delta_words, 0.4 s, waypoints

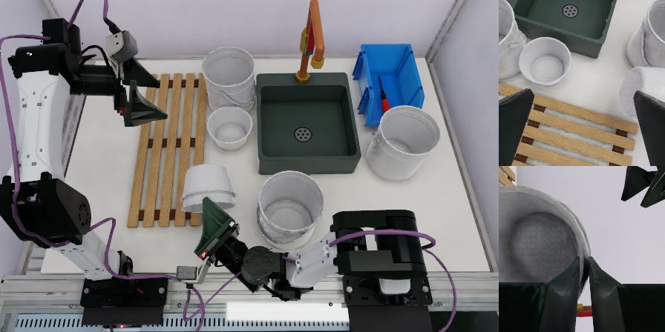R -102 743 312, -74 -8 67, -2 -99 -14, 7. L -196 615 499, 91 33 23, 28 -9 -96, 87. Camera 943, -1 88 48, 100 1 0

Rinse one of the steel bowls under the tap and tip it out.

R right 12 down 43 away 13 tipaway 1 cw 5 tipright 6 close 7 L down 1 away 1 tipaway 0 open 1
